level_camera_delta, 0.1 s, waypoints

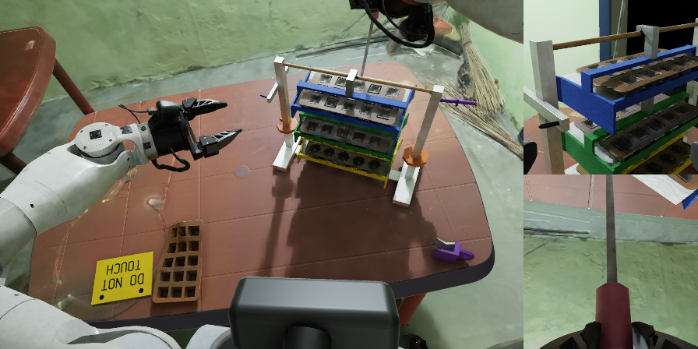R 151 398 623, -16 69 71, -98 0 -22, 17. L -152 558 524, 90 18 39, 40 0 -92, 82. Camera 851, -12 82 56, 99 14 0

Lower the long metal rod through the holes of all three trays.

R495520520495500499483 L501500501500500500501
